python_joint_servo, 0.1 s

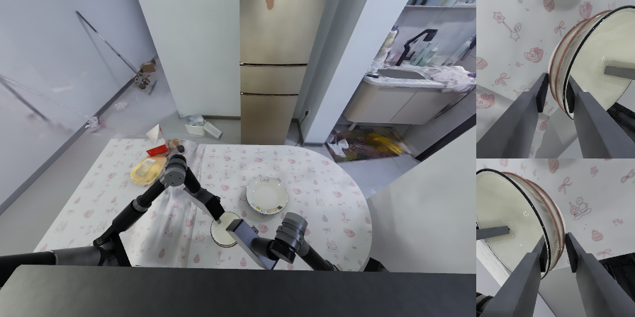R joints 111 -93 -140 -117 14 106 99, 285 11 126, 27 33 -90, -58 -70 -43, 18. L joints -105 -87 143 -118 -41 112 -33, 356 97 127, -27 -32 -91, -58 -70 42, 17. Torso joints 568. Base. Camera 144 2 775, 63 2 -78, 2 -100 -1
right.servo_j([1.931, -1.618, -2.449, -2.043, 0.240, 1.850, 1.722])
right.gripper.move(0.018)
left.servo_j([-1.826, -1.525, 2.497, -2.060, -0.717, 1.959, -0.582])
left.gripper.move(0.017)
torso.move(0.568)
base.move(0.000, 0.000, 0.000)

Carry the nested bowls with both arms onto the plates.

right.servo_j([1.937, -1.605, -2.428, -2.045, 0.257, 1.852, 1.710])
right.gripper.move(0.013)
left.servo_j([-1.844, -1.541, 2.496, -2.028, -0.720, 1.954, -0.575])
left.gripper.move(0.013)
